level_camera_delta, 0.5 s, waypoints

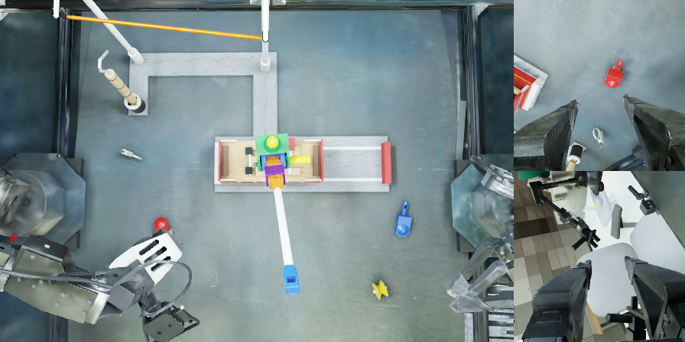R 237 518 -112, -78 37 -50, 32 93 19, 32. L -185 727 -74, 12 98 16, -80 19 -57, 44. Camera 857, -2 100 8, 100 2 0

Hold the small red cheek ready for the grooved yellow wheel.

R550484482516481500501 L477567513510530530501
